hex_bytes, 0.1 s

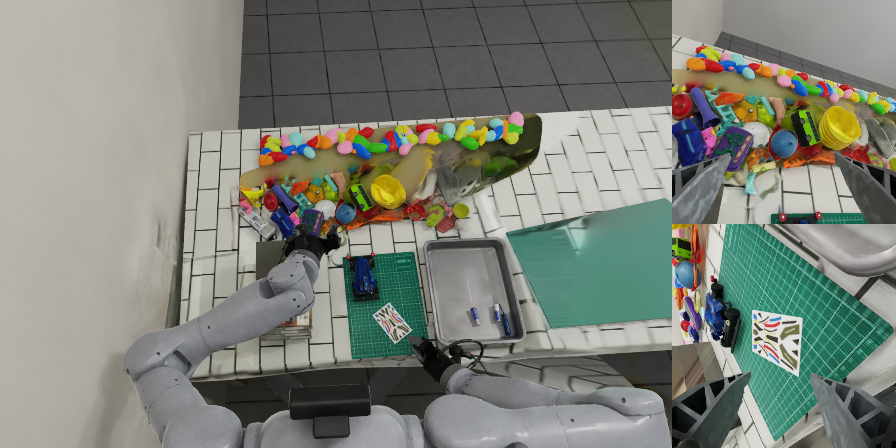R 190 1223 212, -48 64 60, 39 77 -51, 44. L -52 1050 469, 17 57 80, 94 -33 3, 77. Camera 1278, -1 91 42, 100 1 0

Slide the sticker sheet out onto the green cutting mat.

8017617428147EA7FD001800800800800800800001
